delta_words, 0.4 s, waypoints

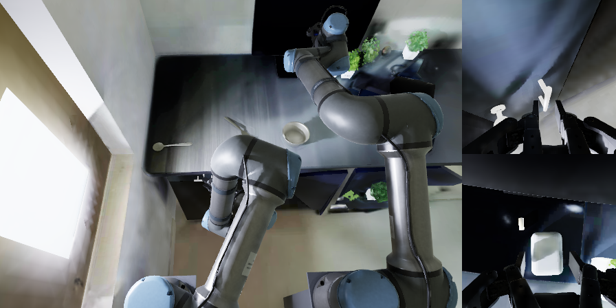R 352 920 967, -1 94 35, 99 -5 16, 59. L -108 1077 475, -76 28 58, 2 91 -42, 23. Camera 1146, -1 87 49, 100 1 0

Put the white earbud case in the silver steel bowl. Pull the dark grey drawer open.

R right 1 down 11 away 4 tipaway 0 close 40 L left 1 down 3 away 6 tipaway 0 close 13
